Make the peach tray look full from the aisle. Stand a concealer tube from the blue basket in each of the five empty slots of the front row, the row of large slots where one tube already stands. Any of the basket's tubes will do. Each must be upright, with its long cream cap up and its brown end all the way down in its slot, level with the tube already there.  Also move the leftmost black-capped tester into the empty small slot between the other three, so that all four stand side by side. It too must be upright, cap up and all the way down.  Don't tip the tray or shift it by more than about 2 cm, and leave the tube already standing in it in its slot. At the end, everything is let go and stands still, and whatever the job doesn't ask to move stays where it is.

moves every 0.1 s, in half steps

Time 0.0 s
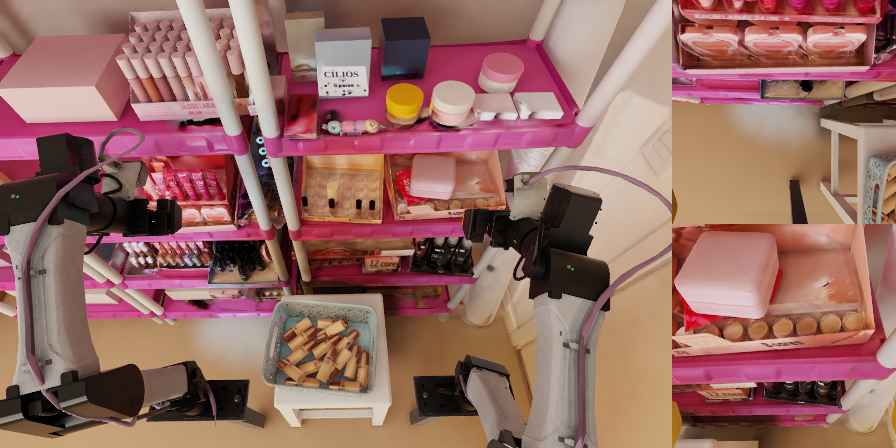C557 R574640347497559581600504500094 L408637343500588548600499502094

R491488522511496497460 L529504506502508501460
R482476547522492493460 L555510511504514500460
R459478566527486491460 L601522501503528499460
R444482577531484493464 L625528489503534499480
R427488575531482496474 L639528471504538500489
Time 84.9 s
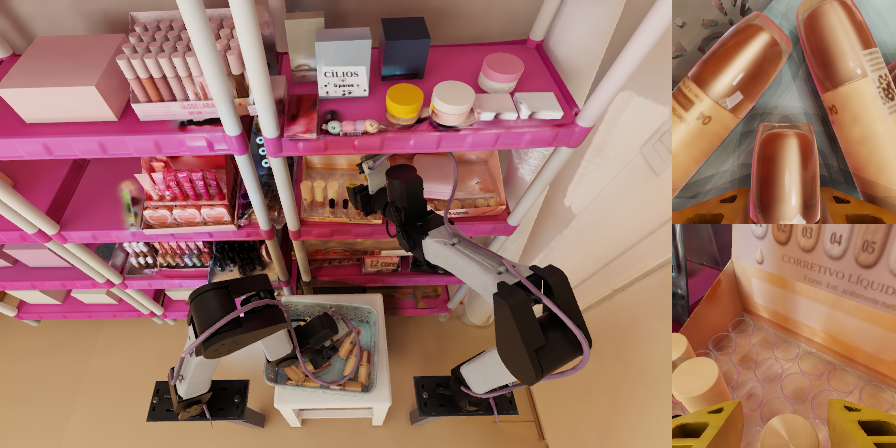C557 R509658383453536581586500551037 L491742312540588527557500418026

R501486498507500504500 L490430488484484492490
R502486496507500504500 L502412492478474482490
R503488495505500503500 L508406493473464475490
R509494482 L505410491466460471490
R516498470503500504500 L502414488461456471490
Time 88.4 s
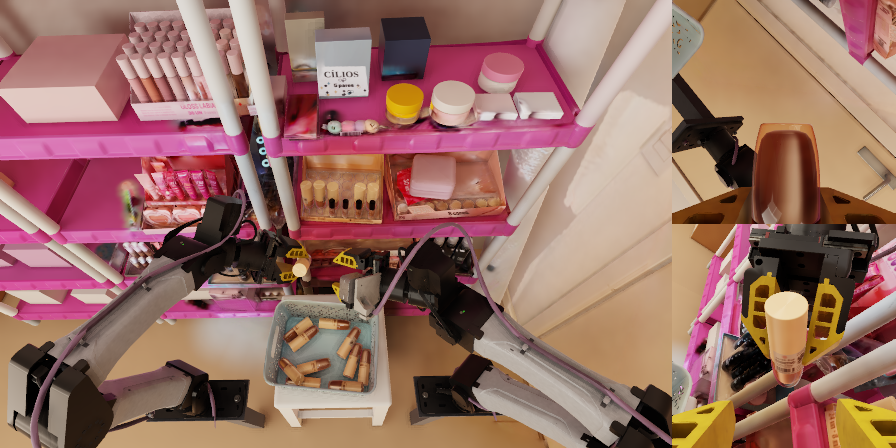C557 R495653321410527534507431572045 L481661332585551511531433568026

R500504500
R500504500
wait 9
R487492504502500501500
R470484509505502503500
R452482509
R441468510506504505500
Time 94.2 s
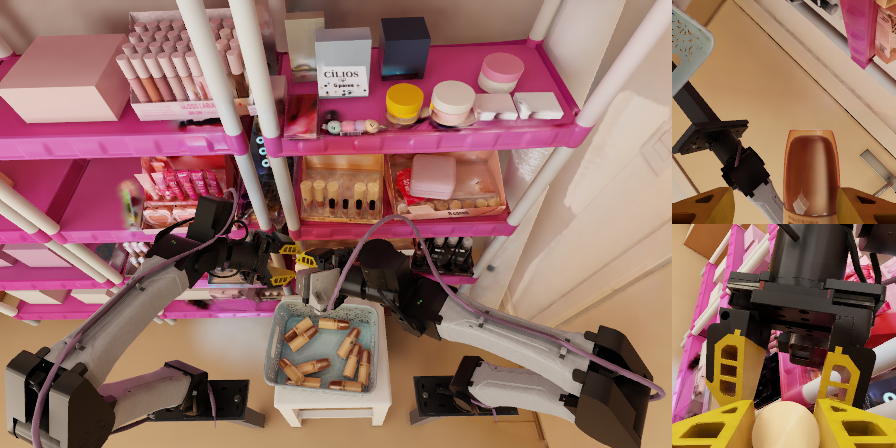C557 R478650323410526535508431572027 L477662332584552512532433567044

R562472559492544532490 L456480468529518522500
R563476573487552538490 L469498455538526531500
R570474582484558544490 L478520450544530541500
R576468583484560548490 L479528453550532546500
R585460576486558553490 L474532459554534548500
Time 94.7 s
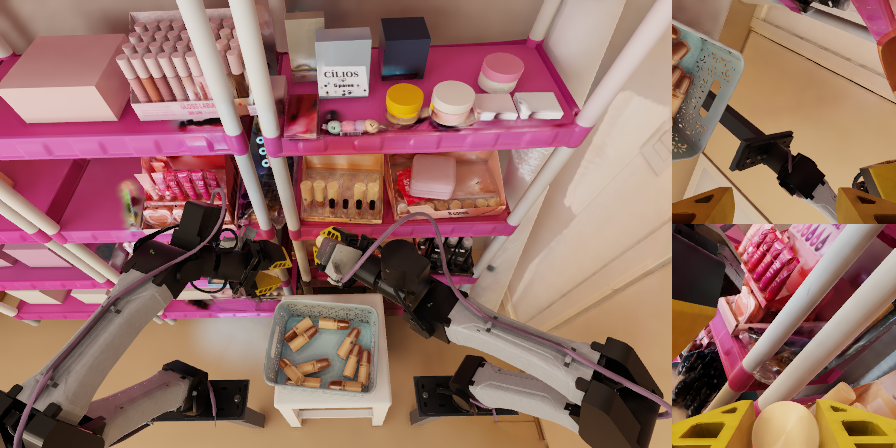C557 R489645337422510562547444568027 L472659324577562516553425539044

R590454569490556558490 L467538465553532550500
R579460568492550554490 L460542468551532554500
R566468568494544551490 L457544471550534555500
R534486583493530535490 L453540473550534555500
R507508599492520520490 L449538476550534555500
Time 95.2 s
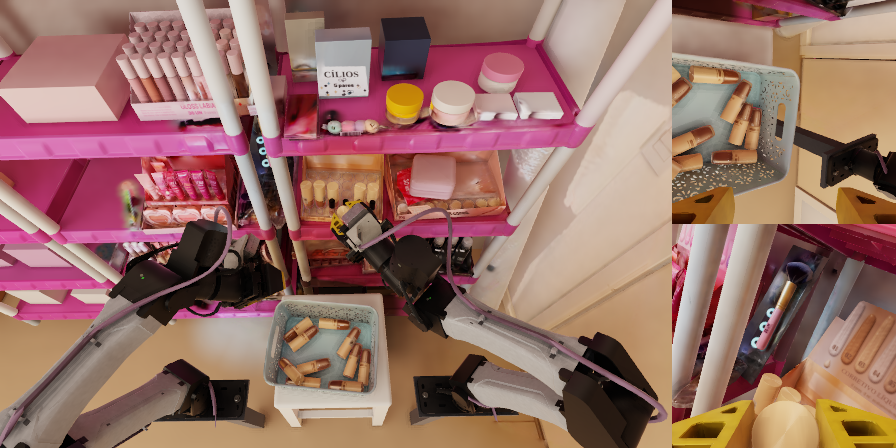C557 R498640352441496581576464554027 L467663317562575524577436500044

R499514606493512510490 L446534479550536555500
R498500603496506507490 L444530482549536557500
R507494587498502508490 L441528487548536559500
R507498578496498507490 L439528486548538559500
R505516564490496506490 L438524490546536558500
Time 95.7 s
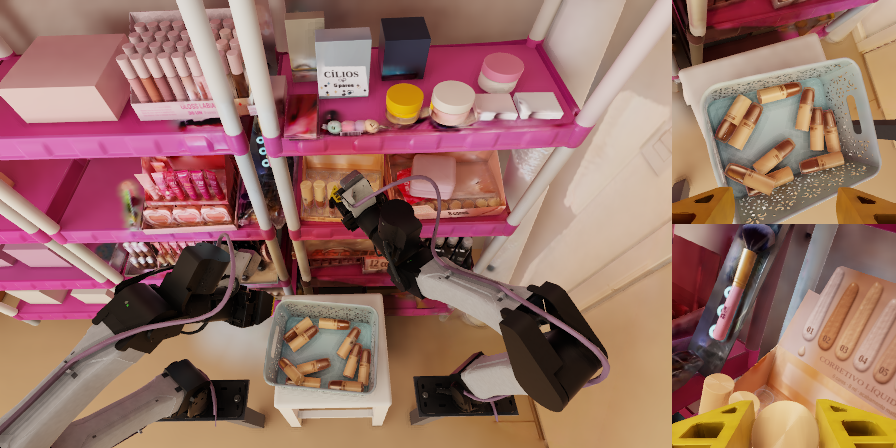C557 R499644372447501585581470551027 L460666312547581535586466462044

R504532554482496504490 L438520490545536557500
R504542545473496504490 L446516495537530551500
R505548539464496504490 L454516498529524544500
R506550532458498503490 L465514502519514533500
R506552528454498501490 L475514505510506523500
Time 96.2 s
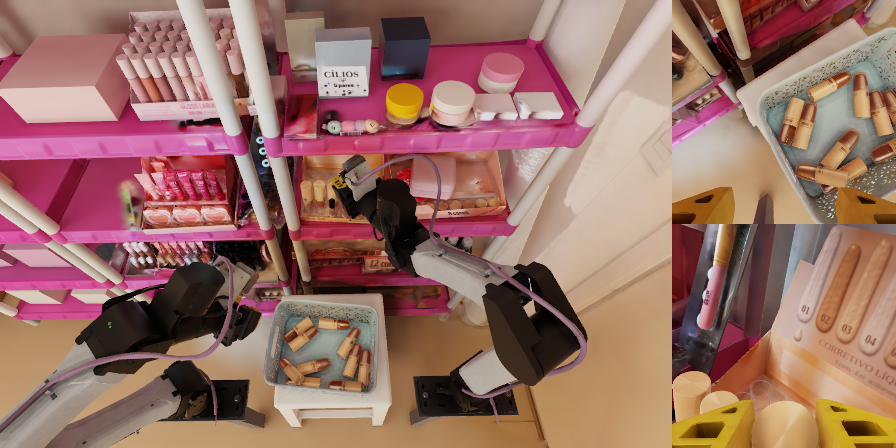C557 R499649381446511584581481555027 L453666310537581545582494443044

R506550519457498500490 L482512504506502514500
R506548514462500498490 L485510503503500511500
R508544506471500499490 L487508502503500508500
R506540501479500496490 L490508502501498507500
R507532499486500497490 L493508501499498506500
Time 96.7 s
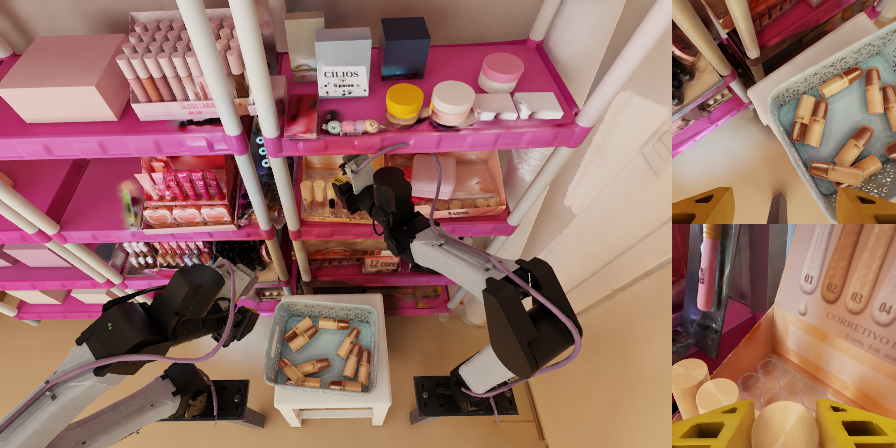C557 R499652383446523581582490557027 L451667311535581547581499442044

R508522502490500497490 L495506502
R508516502493500496490 L497504501
R508514502495500497490
R505512503
R504506502
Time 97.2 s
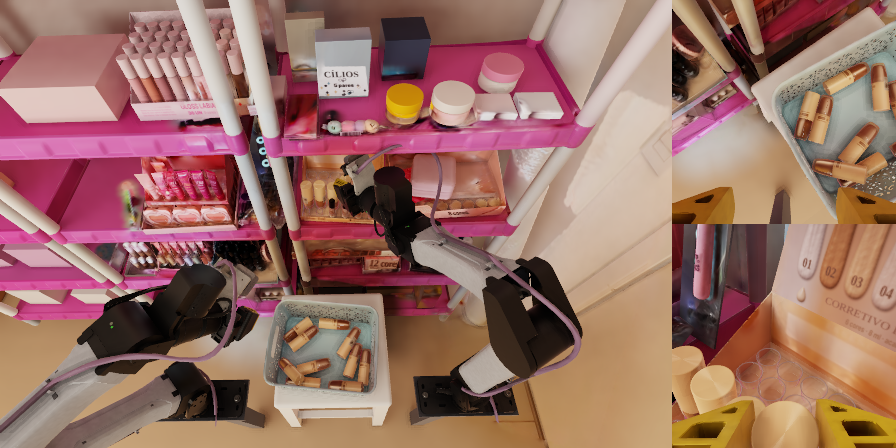C557 R500654383447526580582491557027 L451667311533582546582500442044

R502504501
hold
hold
hold
R500504500493498501490
R501510498488498501490
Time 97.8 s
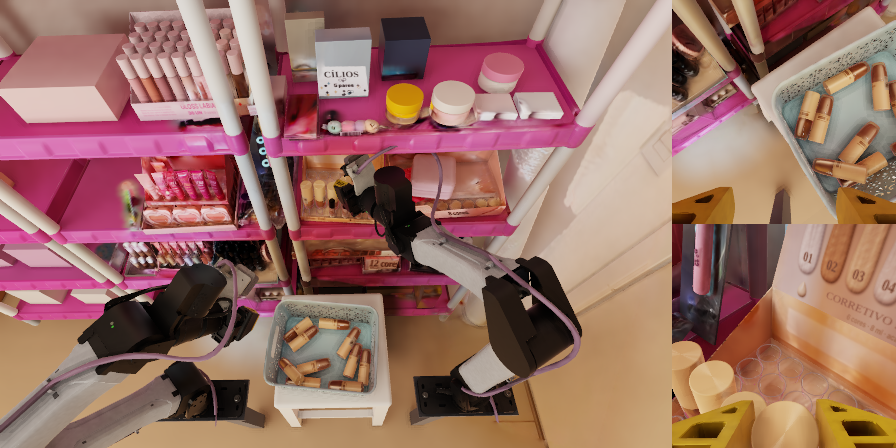C557 R500655383446528580581492558027 L451668311533582546582500442044

R502510501484500501490
R502512501483500502490
R501512498486500502490
R501512498491500500490
R500510496494500499490
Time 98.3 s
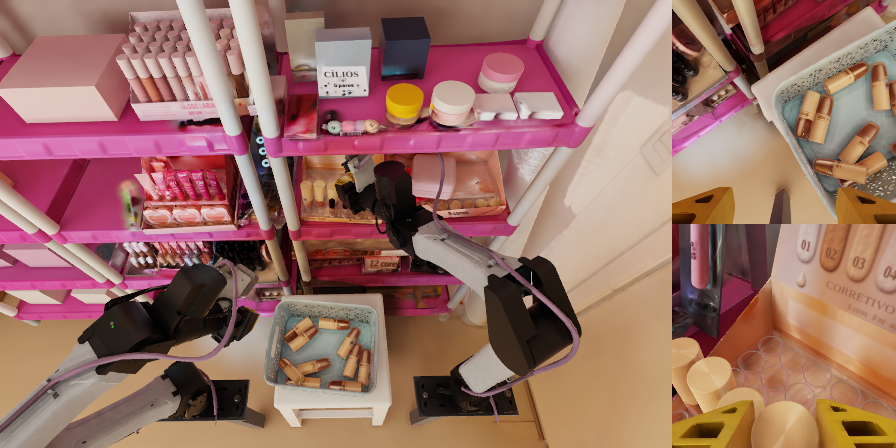C557 R501656384446533578581497558027 L451668311533582546582500442044

R499506497
R498506499496500500490
R497508501495500502490
R499510502
R499514502493500501490
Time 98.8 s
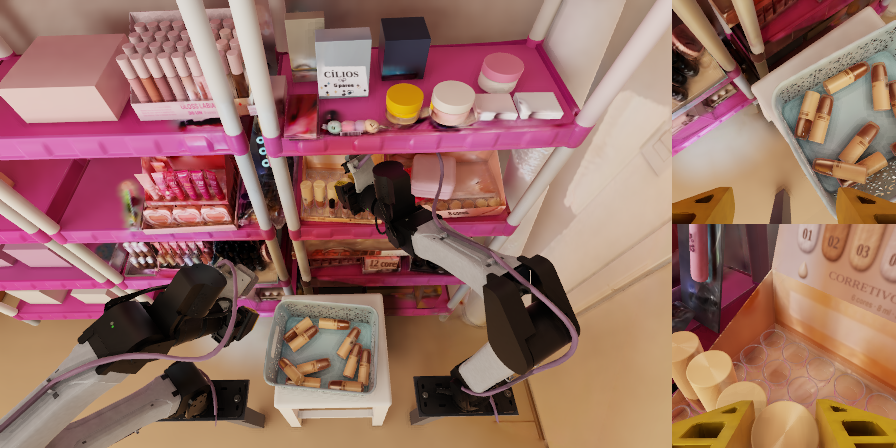C557 R500657384446535576581498558027 L451668311533582546582500442044

R501512503493500501490
R501512503
R501506503
hold
hold
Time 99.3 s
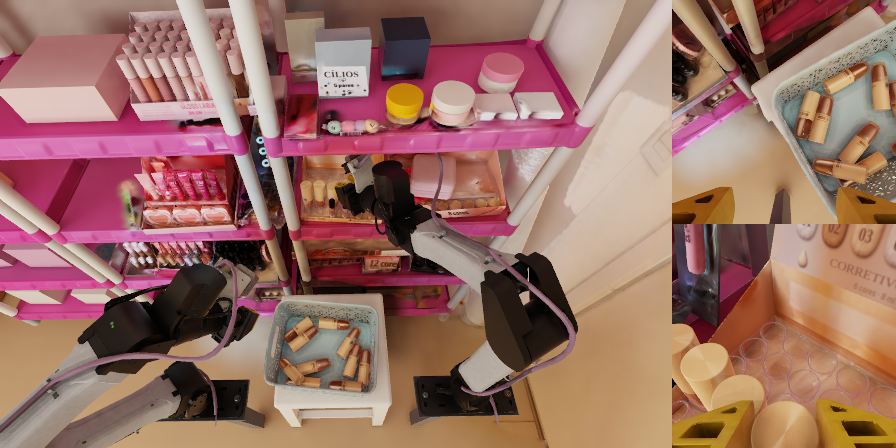C557 R500659384446537575581500558027 L451668311533582546582500442044

hold
R500500500500500500514
R500500500500500500511
R500500500500500500508
hold
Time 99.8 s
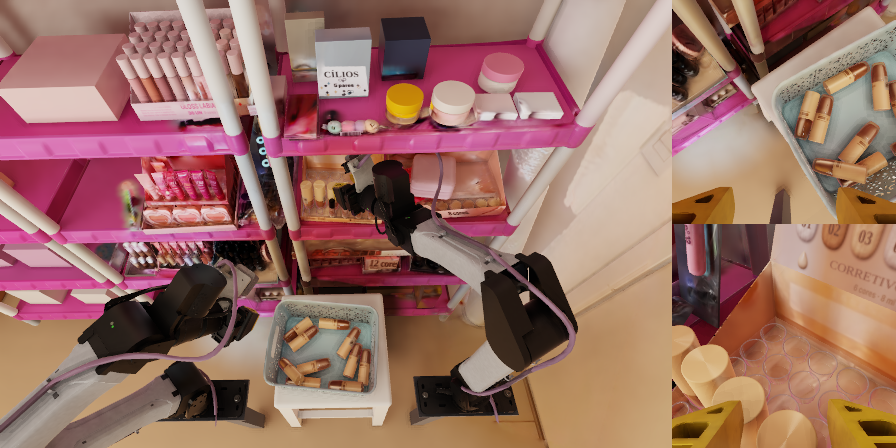C557 R500659384446537575581500558037 L451668311533582546582500442044

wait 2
R500494500504500502500
R499486502507500504500
R499482502509500505500
R500480500510500507500
R500480500508500506500
R501482498508500506500
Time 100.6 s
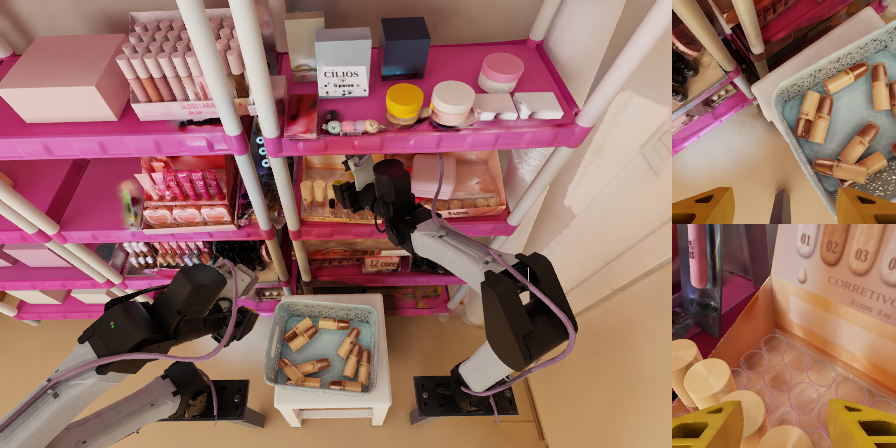C557 R500657385445534576581500558037 L451668311533582546582500442044

R509486487507500504500
R516488474507500504500
R536490453505502503500
R552484435507504504500
R558474415509510505500
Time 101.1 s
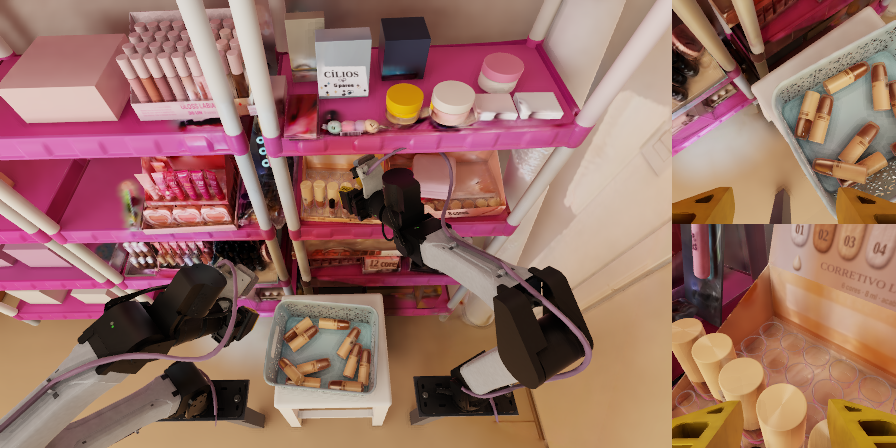C557 R505656378446532578582501557037 L451668311533582546582500442044

R557474403509516505500
R537478391507524504513
R519488386505530503513
R503502395502528501507
R508514416498528499500
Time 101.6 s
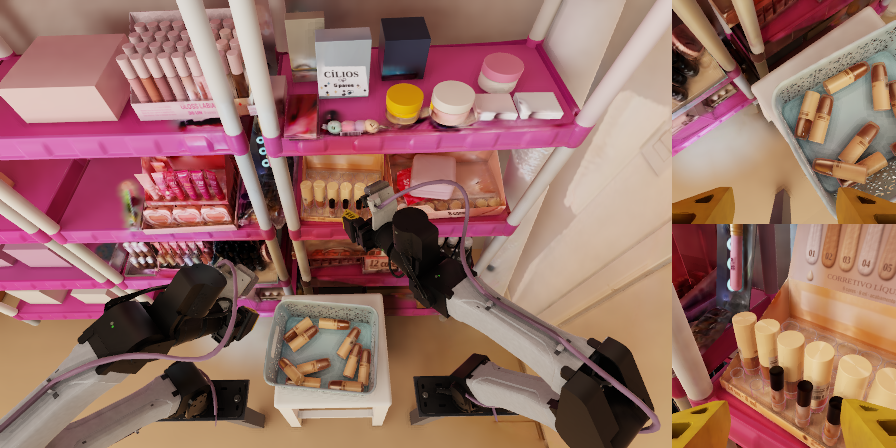C557 R507648357451523584586501550049 L451668311533582546582500442044

R520522456496526498500
R524526481496520495500
R525526495496516495500
R519524494496510495500
R514522494496506495500
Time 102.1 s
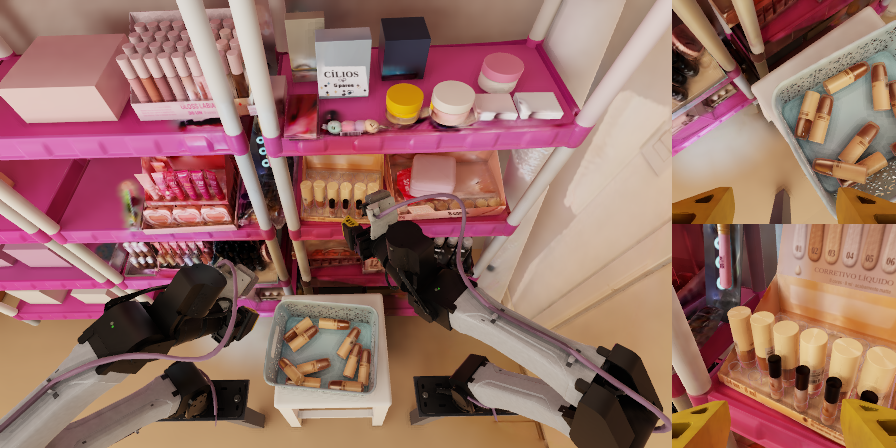C557 R508649354458524587590502543049 L451668311533582546582500442044

R513522493497504496500
R510516494
R505508494
hold
R499496497
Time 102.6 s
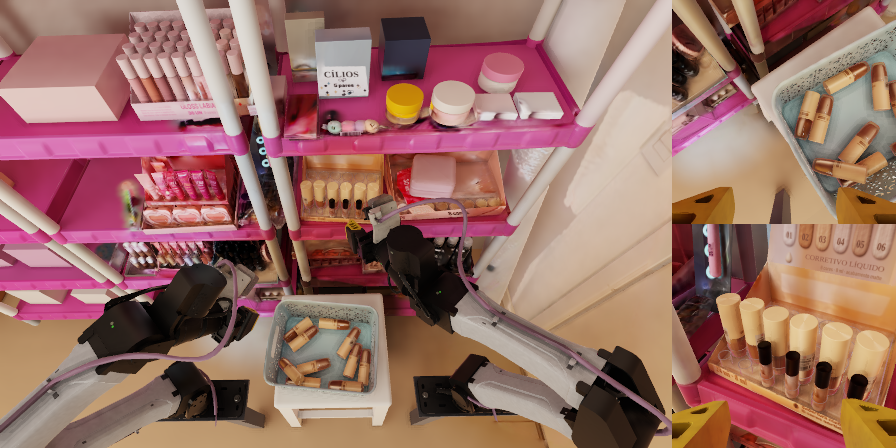C557 R510651353460526588591501541049 L451668311533582546582500442044

R496498498
R496500498
hold
hold
hold
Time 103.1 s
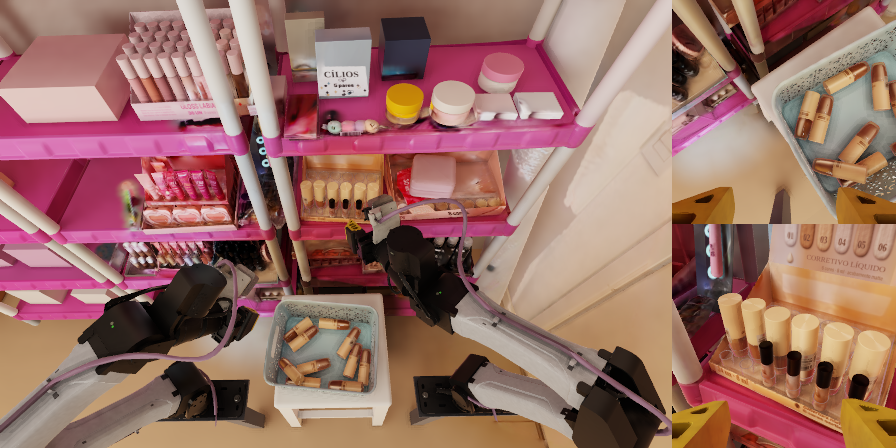C557 R510651353460526588591500541049 L451668311533582546582500442044

hold
hold
hold
hold
hold
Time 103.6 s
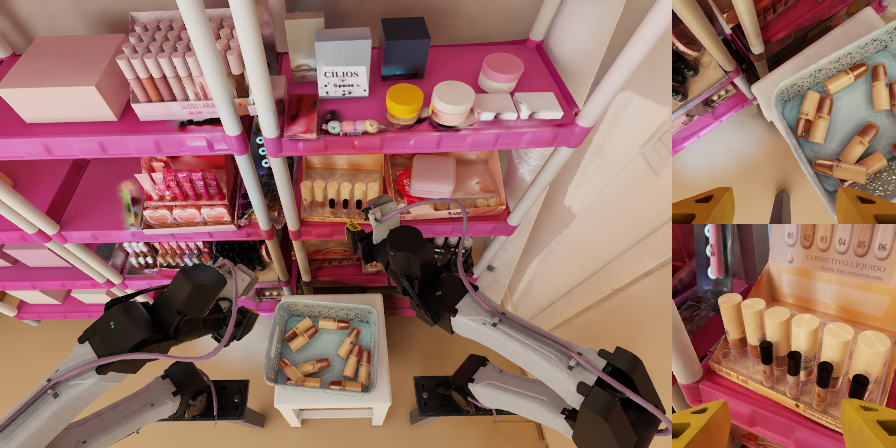C557 R510651353460526588591500541049 L451668311533582546582500442044

hold
hold
hold
hold
hold
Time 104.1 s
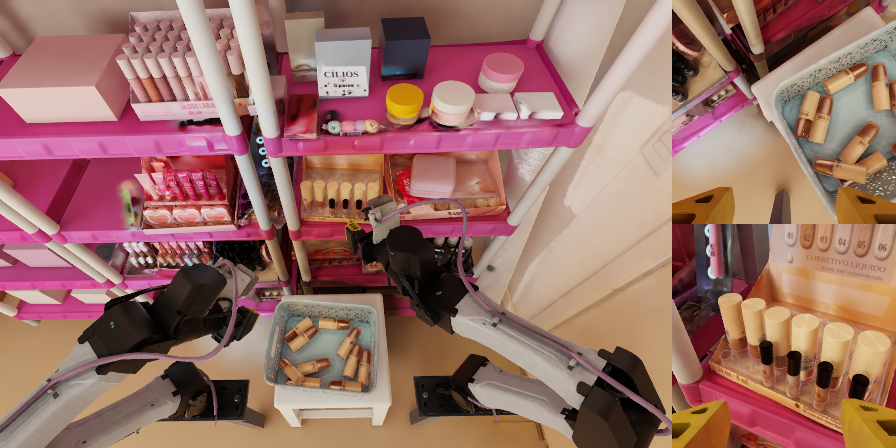C557 R510651353460526588591500541049 L451668311533582546582500442044

done
